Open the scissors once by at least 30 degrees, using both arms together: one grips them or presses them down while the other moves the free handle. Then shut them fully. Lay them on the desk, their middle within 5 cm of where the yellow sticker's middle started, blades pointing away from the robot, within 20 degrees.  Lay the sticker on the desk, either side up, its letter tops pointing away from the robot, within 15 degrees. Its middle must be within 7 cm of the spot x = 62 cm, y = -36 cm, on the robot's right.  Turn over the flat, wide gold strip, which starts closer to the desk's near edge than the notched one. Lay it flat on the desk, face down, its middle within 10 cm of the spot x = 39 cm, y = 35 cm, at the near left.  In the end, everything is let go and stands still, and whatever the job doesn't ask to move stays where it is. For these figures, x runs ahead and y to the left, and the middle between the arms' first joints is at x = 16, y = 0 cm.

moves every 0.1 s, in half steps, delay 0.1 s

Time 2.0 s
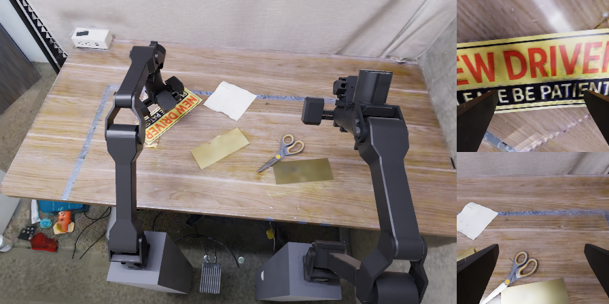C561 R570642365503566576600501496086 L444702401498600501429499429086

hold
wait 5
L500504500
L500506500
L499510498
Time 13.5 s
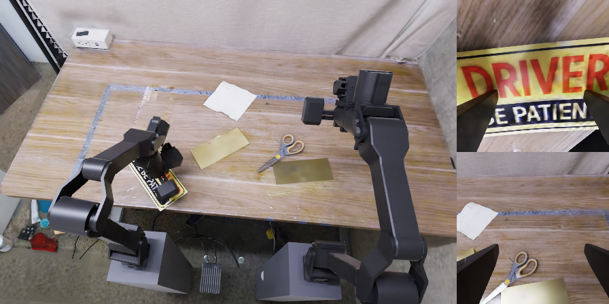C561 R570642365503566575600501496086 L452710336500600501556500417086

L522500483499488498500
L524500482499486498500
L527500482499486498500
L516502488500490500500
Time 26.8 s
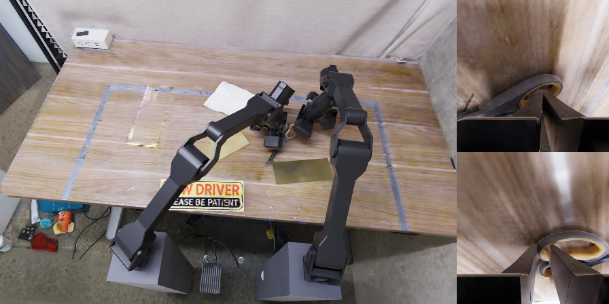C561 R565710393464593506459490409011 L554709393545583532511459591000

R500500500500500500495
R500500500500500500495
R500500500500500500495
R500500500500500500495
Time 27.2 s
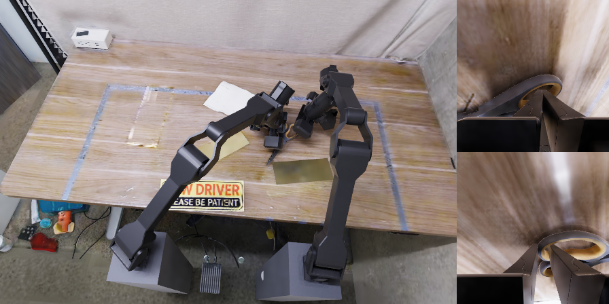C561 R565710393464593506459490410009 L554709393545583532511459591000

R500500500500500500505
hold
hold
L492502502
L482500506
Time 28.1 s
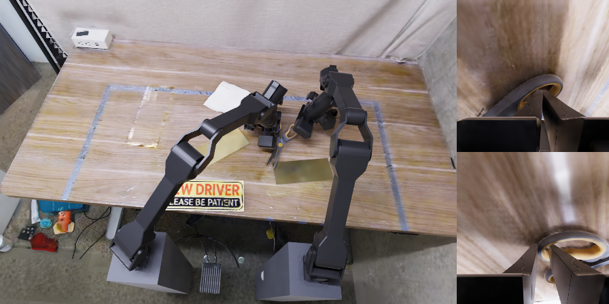C561 R565710393464593506459490410009 L548710394545583532511459591000

L461502492
L463502489
L471502489
L480502489
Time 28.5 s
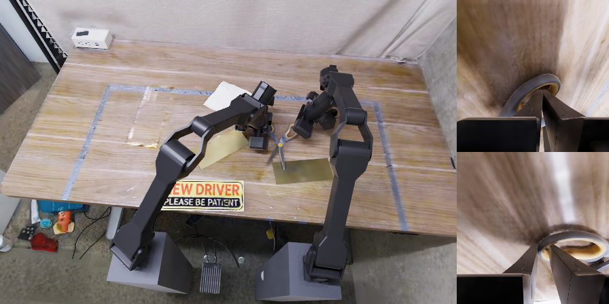C561 R565710393464593506459490410009 L541709392545583532511459590000

L490502494
L496502498
hold
hold
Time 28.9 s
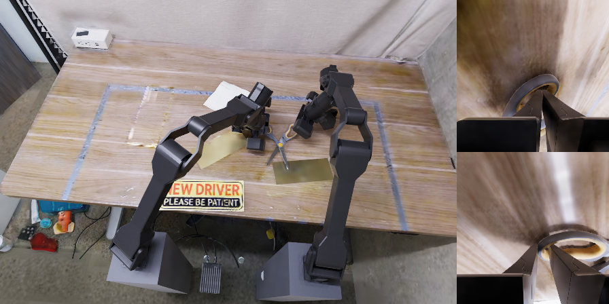C561 R565710393464593507459490409009 L539709391545583532511459590000

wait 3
L506500503
L513500506
L524498509
L531496510
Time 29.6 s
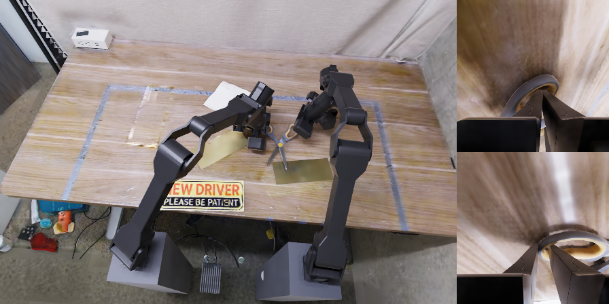C561 R565710393464593507459490410009 L541709392545583532511459590000

L535498508
L536498507
L539496503
L536498502
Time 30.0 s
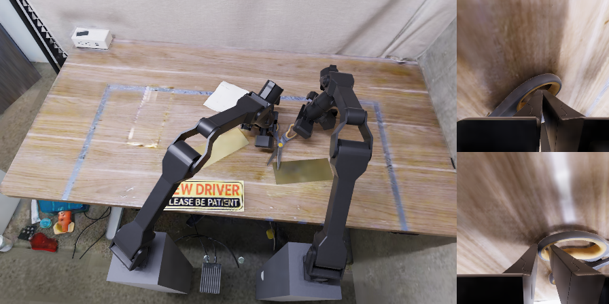C561 R566710393464593507458490410009 L548710394545583532512459590000

L537498497
L535498493
L530496492
L522500494
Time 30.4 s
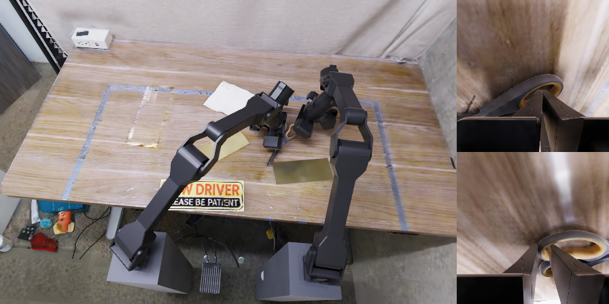C561 R566710393464593507458490410009 L554710393545583532512459590000

L511500496
L506500499
R496500500 L505500497
L507498496
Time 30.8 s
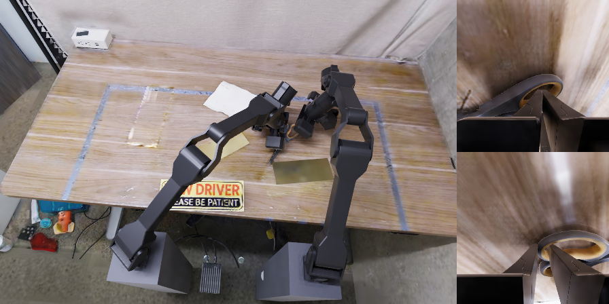C561 R566710393465593507458491410009 L556710393544584533511459590000

L504502495
L505498497
L505500497
L505500497
R493500495499502503500 L499500494499504498500
R490500490499506503500 L495498491501506497500
R482502480498510501500 L488500486500512500500
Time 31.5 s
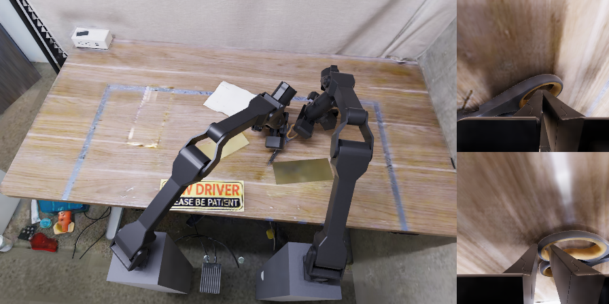C561 R566710392465593507457491410009 L555710393544584532512459590000

R479502475500514500500 L481500483499516503500
R472500468501520502500 L474500476499522503500
R470498464501524502500 L472504468499526503500
R468500461499526503500 L474500467501526502500
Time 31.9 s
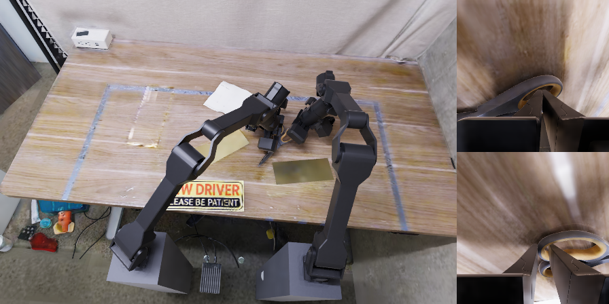C561 R561710387465593511447490416009 L551710389547584526523460589000

R468500461499526503500 L471504466499526503500
R467500459501524502500 L470504464500526504500
R464500458501524502500 L471500466499526503500
R467500463500520500500 L477502467499524503500
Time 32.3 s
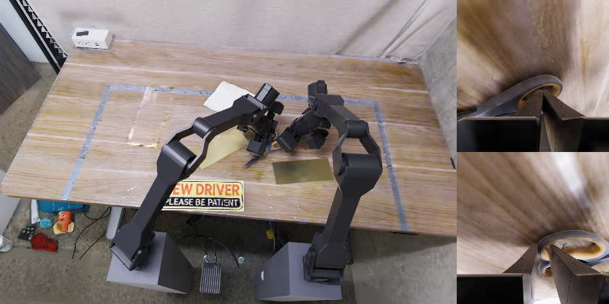C561 R555710378467593517433490426009 L545710383549585517539461583000

R473502469498518501500 L480502473501520502500
R480500477499514503500 L487500477501514502500
R486500483501510502500 L490502483498510501500
R491500492 L497498490499506498500
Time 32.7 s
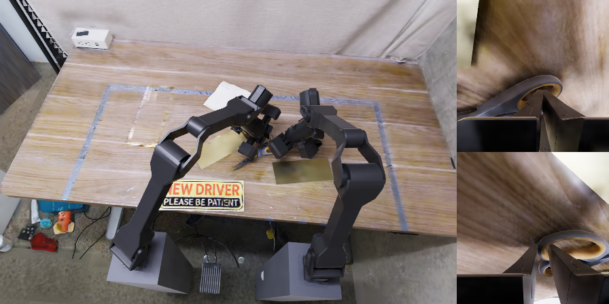C561 R550710373469593520426490434009 L541710378550586511549461578000

R495498496 L501500495
L502500496
L504500495
L503500498
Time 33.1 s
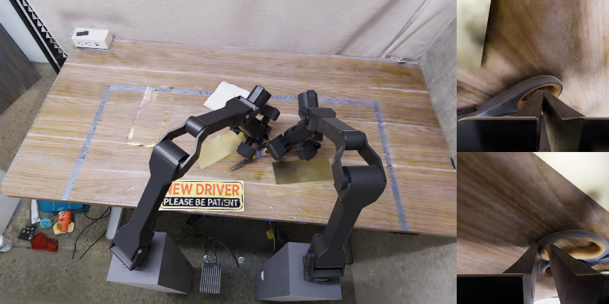C561 R549710372470593521424490436009 L540710377550586510551462577000

hold
L503498498
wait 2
L499498503
L495498507
L491486505
L488476503
R503500501498502501514 L487476501
R504502502499502498512 L487484501
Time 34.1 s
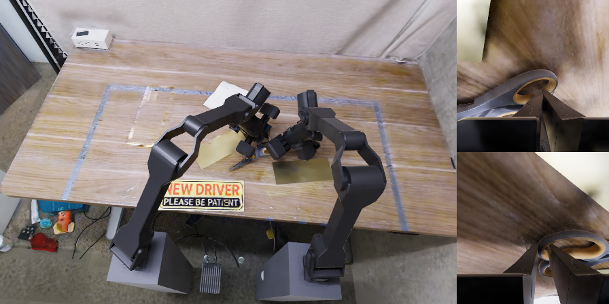C561 R548709372468592521425489435011 L539707377551586509551462577000

R503500501500500500507 L487490501
L487490501
R503490498 L487490501
R503476498 L487490501
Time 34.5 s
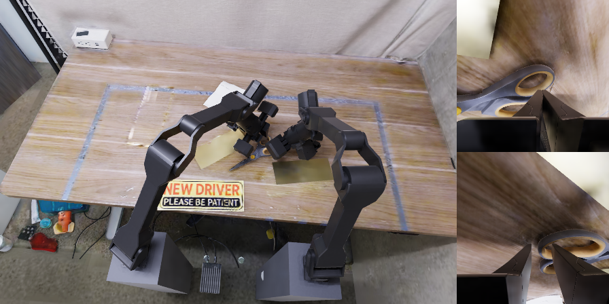C561 R549709372468592521425489435020 L537704377551586509551462577000

R509462495 L487488501
R513458490 L486490499
R527458480501486490540 L483490491485476511500
R540464470503472482540 L480492481467454519500
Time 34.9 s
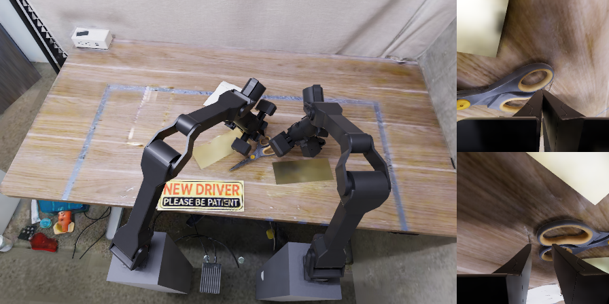C561 R551702370469593521425489434027 L535702376550586509550463578000

R557488458505448469540 L484500472456430528540
R567510448504430463530 L489514465453418534540
R568518442499420462516 L492516463461410536537
R567514440496418461500 L487514461467408540515
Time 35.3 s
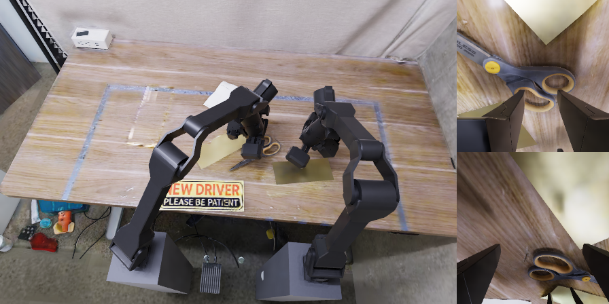C561 R561700363480597515449503414083 L533702371532595503517491598032

R557512446494430469500 L483508466479420535500
R546508452491440477500 L482504469487432533500
R533506465491456484500 L485502478493452525500
R523504473491468489500 L488498486498462520500
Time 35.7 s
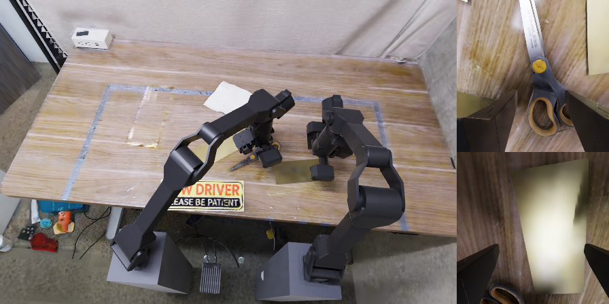C561 R573702352496600504502504400086 L530704362503600498459503591047

R511500487497484495500 L491498492499480510500
R504500495 L496500500499494503500
L498500504
hold
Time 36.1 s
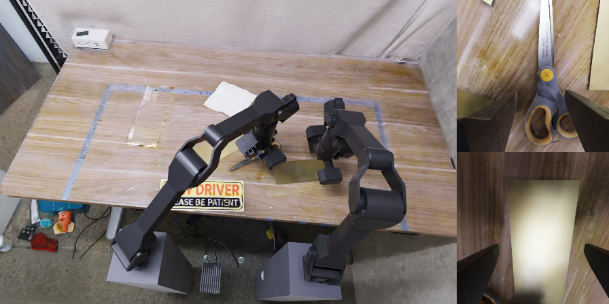C561 R576702350500600502513502401086 L529704361497600498448500586047

hold
L497498502
hold
L495512507501498502500
L494524513500496500500
L498528508
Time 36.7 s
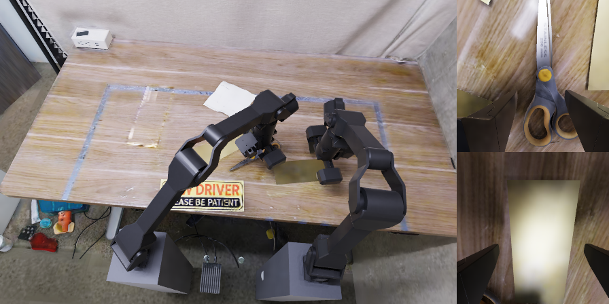C561 R576702350500600502513502401086 L528705361497600498448500585047

L500526504
L500520500
L500516500
L500508500
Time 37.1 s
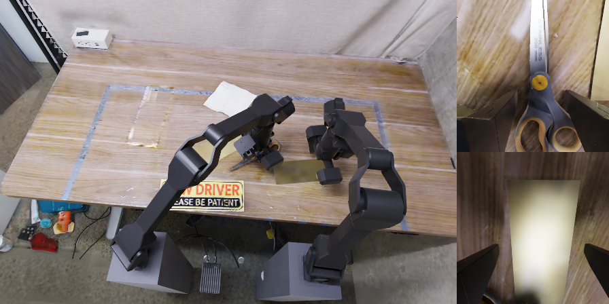C561 R576702350500600502513502401086 L528709363497600498447500585047

hold
L500500500500498500460
L500500500501498502460
L500500500500500500468
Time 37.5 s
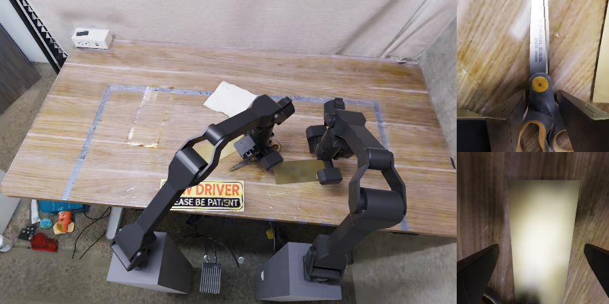C561 R576702350500600502513502401086 L528710363497600498447500585032

L502498499502500499477
L499500498500500500477
L500498500500500500477
hold
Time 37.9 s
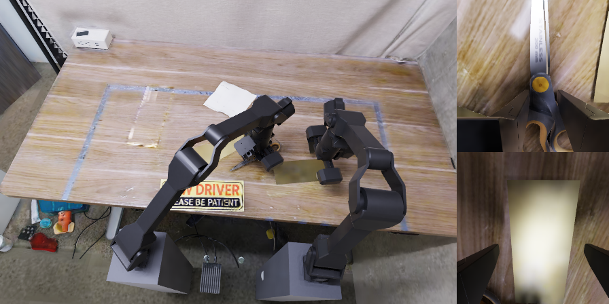C561 R576702350500600502513502401086 L528710362497600498447500585024

hold
hold
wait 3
L496490498
L494476497
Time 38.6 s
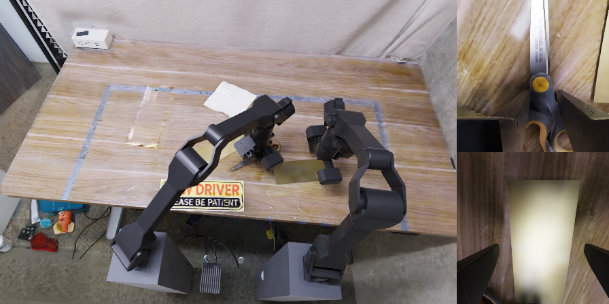C561 R576702350500600502513502401086 L528710362497600498447500585024

L487456494
L483444491501504502490
L459452521503532501490
L433468552503558501490
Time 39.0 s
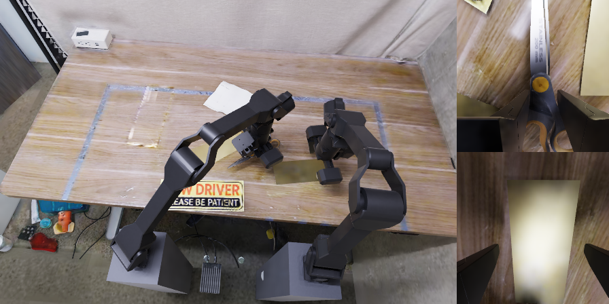C561 R576702350500600502513502401086 L525702361497600498450500586024

L414488571503576501490
L409496574503580501490
L407498570504584502490
L403500568504584502490
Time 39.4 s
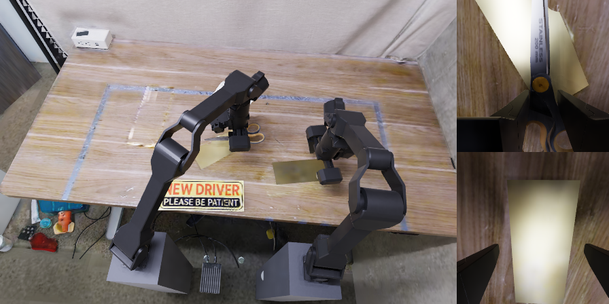C561 R576702350500600502513502401086 L509699375497600499499501600024

R490502499 L399500561502584503490
R482506497 L396498556502584503490
R466512494 L390498550502584503490
R457516493 L390500545504584502490
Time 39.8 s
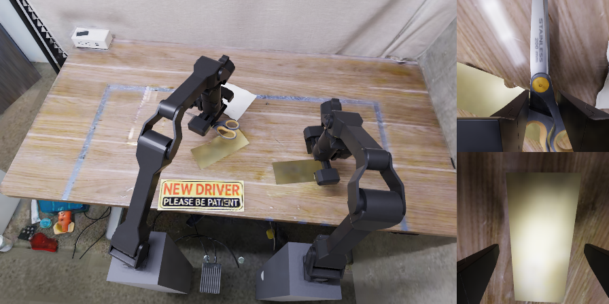C561 R573703350500600502513502401086 L488699387498600500554501584024

R451518491498502501500 L389500539505584504490
R454518492 L388500535503584505490
R469518495 L384498528503584505490
R487518498 L383500521503582505490
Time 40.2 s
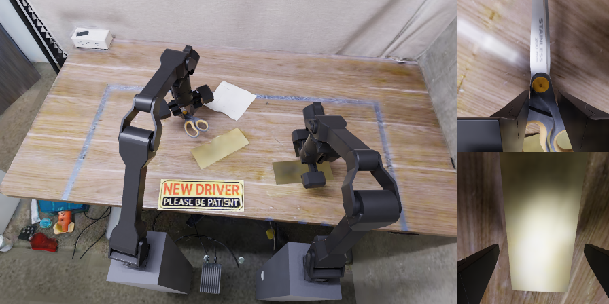C561 R564706348499600502512502401086 L466699394499600502592500540024

R497514499 L405518520500566504490
R499512498 L432530523502552503490
R500506500 L469542522501526502490
L490548522500508500490
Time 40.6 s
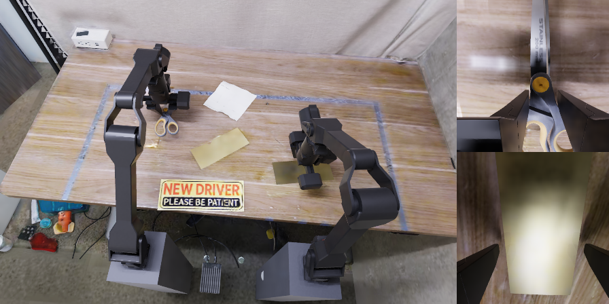C561 R563708348499600502511502401086 L449703398499600503600501498024

L501536513
L501524506
L501512502
L501510502
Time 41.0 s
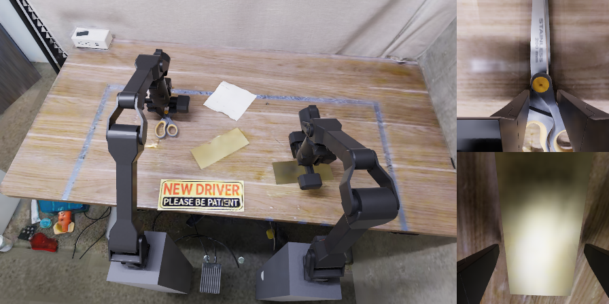C561 R563708348499600502511502401086 L449709400500600503600501497024

L500506500
hold
hold
hold
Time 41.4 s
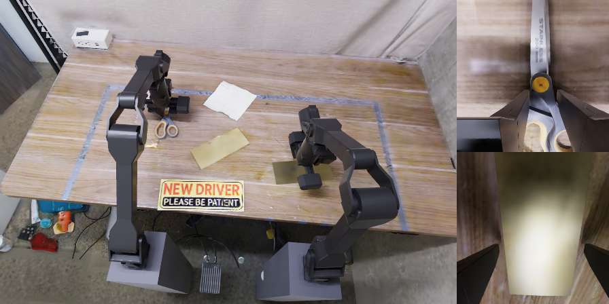C561 R563709348499600502511502401086 L449710400500600503600501497024

hold
hold
L502500499500500500524
L500500500500500500524
L501498502500500500523
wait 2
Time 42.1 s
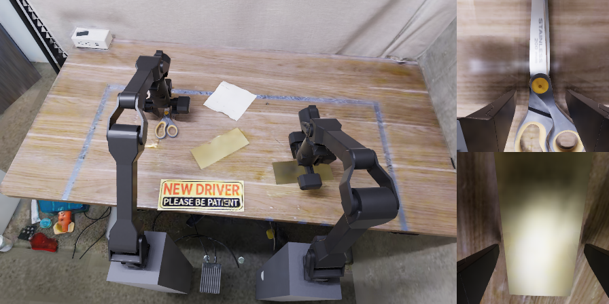C561 R563709348499600502511502401086 L449710400500600502600500497048

hold
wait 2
L499488498
L498476501
L501460495
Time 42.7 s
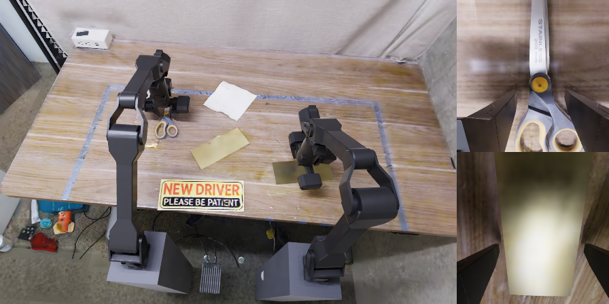C561 R563709348499600502511502401086 L449709400500600503600500497047

L500452488
L499450478
L497454471
L498466473
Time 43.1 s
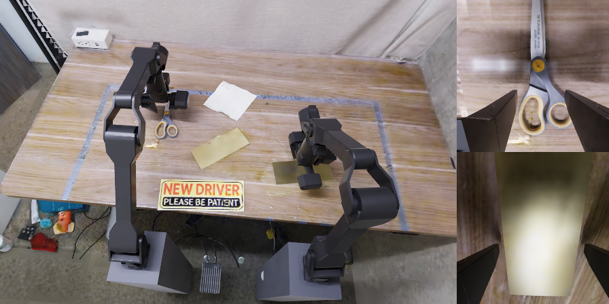C561 R563709348499600502511502401086 L449700397500600503600500497047

L499474478
L500486488
L500496496
hold
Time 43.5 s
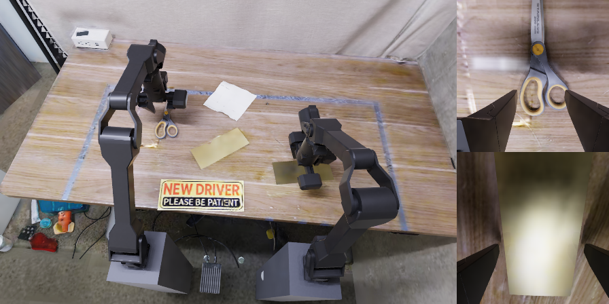C561 R563709348499600502511502401086 L448695394500600503600500497047

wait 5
R500504500
R500506500
R500510500
R500510500
R500510500
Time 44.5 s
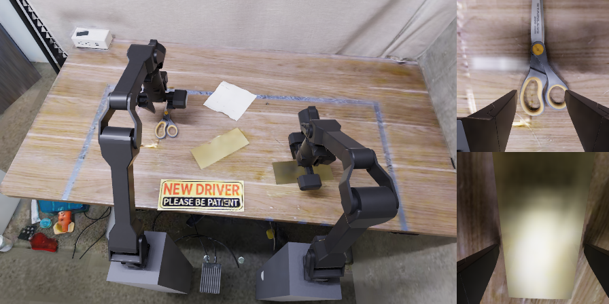C561 R563710348499600502512502401086 L448695394500600503600500497047

R500506500
R500506500
R500500500
hold
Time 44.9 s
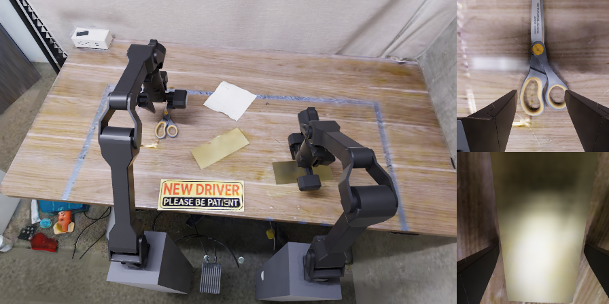C561 R563711348499600502512502401086 L448695394500600503600500497047

hold
hold
hold
R501502502
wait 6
R500504500
R499504498496500500500
hold
hold
hold
hold
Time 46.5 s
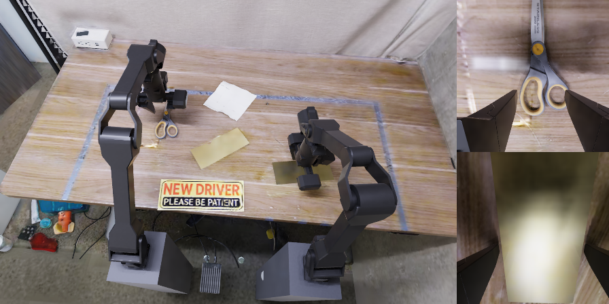C561 R563711348499600500511501401086 L448695394500600502600500497047

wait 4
R502502499497500499500
R499504498495500499500
hold
hold
hold
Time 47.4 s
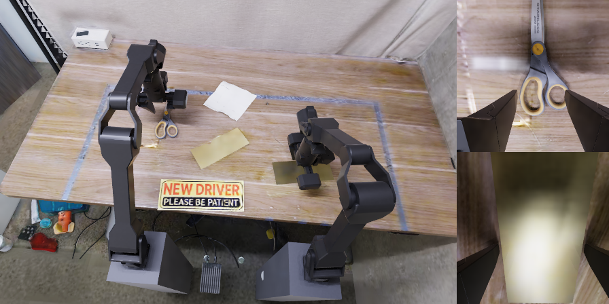C561 R563711348500600499512499401086 L448695394500600502600500497047

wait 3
R500502500500500500495
R500504500501500502495
R500504500501500502490
R500504496500500500490
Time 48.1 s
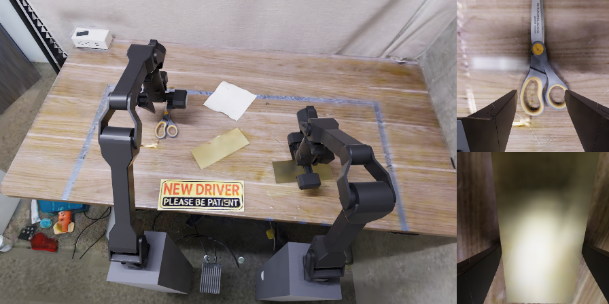C561 R563711349500600500512500401080 L448695394500600502600500497047

R500504496497500499490
R501504497497500499490
R501504497498500501495
R500504496498500501495
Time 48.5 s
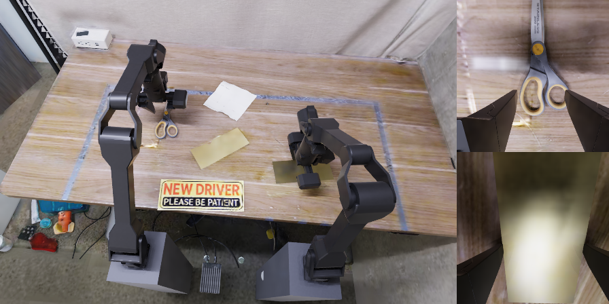C561 R563711349499600500512500401077 L448695394500600503600500497047

R499504494497500499495
R500502496499500498505
R500504496
R501504495
R500504496
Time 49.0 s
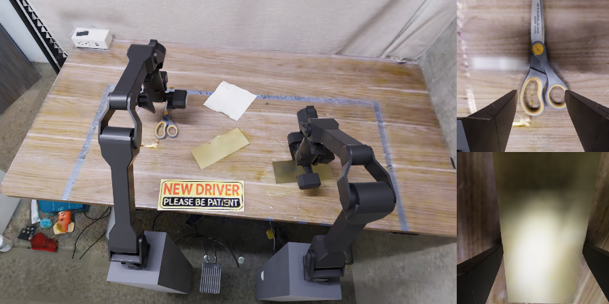C561 R563711349500600500512500401077 L448695394500600503600500497047

R500504496
R500494496 L520488507510490497539
R500484496 L543476510520482491539
R499464498 L578456511534468478525
R497446502503500501500 L599442507542460469500
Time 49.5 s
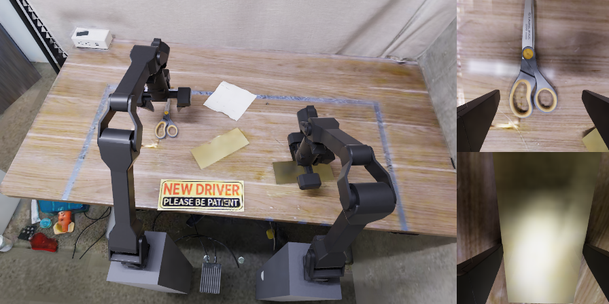C561 R563709348500600499512499401077 L454692395503599512600497505085

R467428510516492507500 L605432497543458459500
R434416517529484514500 L604430488540462454500
R411408514539476519500 L599432471534468448500
R401408509543474522500 L597430460530472444500
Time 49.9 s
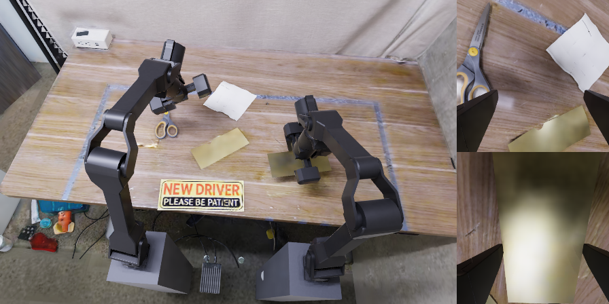C561 R554695350494599511519512403077 L475679395520588543590466528086

R400408495541472523500 L589430446525476439500
R401406485537472525500 L584432438519480436500
R408402472537470527500 L574434425515486434500
R412404463535470528500 L569436419511490431500
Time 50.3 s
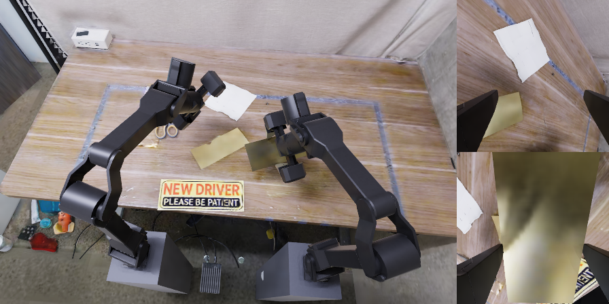C561 R534676350474590535533542415077 L492665385543566562562429533086

R419404452533470529500 L558440409506498430500
R424404445533468529500 L551442404501502430500
R430406432530468529500 L538448395498508432500
R438406425529468530500 L531452390495512431500
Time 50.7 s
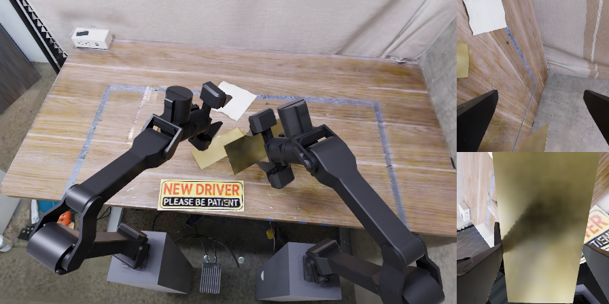C561 R519659342451575545537564433077 L503655369563540566526409531086

R454418428525472527500 L517460386491518433500
R467430436520476523500 L510466381488522435500
R479450452514482517500 L502472395489522444500
R486462464510486513500 L497480411490522455500
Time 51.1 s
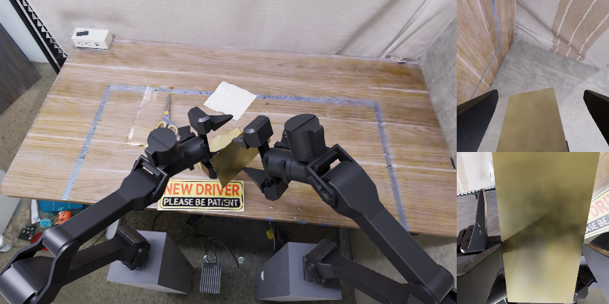C561 R508641327429554544535582455077 L508645344582506557481409537086

R493482481504492507500 L495490436491518468500
R498492492 L494492450493514476500
L497496474496506489500
L498498492
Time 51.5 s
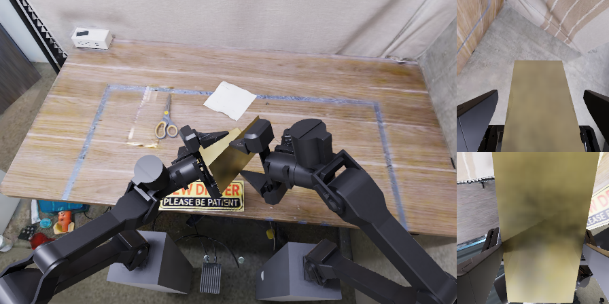C561 R507638323424550542533585459077 L508642332587490548466417544086

hold
hold
hold
hold
